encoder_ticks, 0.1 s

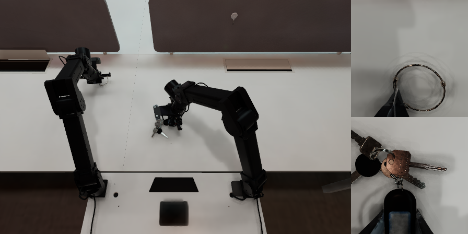R joints 40 122 89 -45 -16 -60, 304 18 14, -8 33 -94, 98 21 -1, 35. L joints 12 138 117 -47 1 5, 541 409 15, 33 4 -94, 11 -99 0, 0. Camera -140 -9 838, 49 0 -87, 0 -100 0
2502,3439,3056,1537,1867,1366,35,2182,3615,3376,1519,2063,2110,0

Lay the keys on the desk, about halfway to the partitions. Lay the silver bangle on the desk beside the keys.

2496,3431,3087,1495,1873,1362,0,2182,3621,3391,1503,2066,2109,41
